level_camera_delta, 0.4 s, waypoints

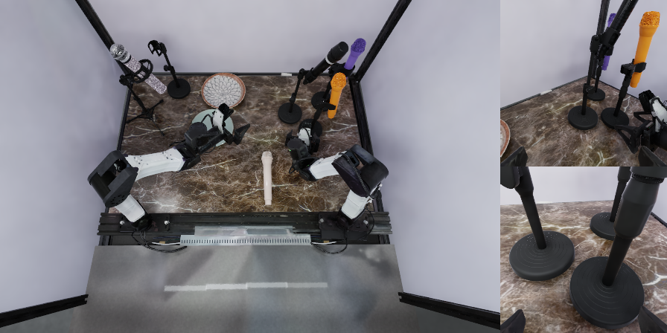R 239 964 517, 21 34 92, 98 -6 -21, 93. L -34 797 489, 75 6 65, 66 -13 -74, 92. Camera 1034, 1 94 35, 100 -1 0

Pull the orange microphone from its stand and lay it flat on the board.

R542479548531504498501 L497468493506500493501
